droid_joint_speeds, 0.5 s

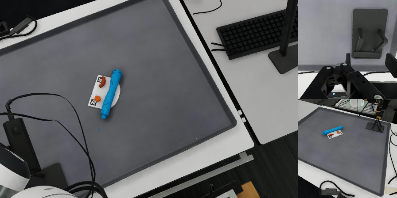R joints 29 -3 12 -138 0 136 -53, 364 322 163, 1 -1 -100, -100 -6 -1, 62. Camera 153 27 1006, 31 -12 -94, -37 -93 0

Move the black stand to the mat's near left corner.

[-0.02, 0.00, 0.02, 0.00, 0.00, 0.00, 0.00, 0.30]
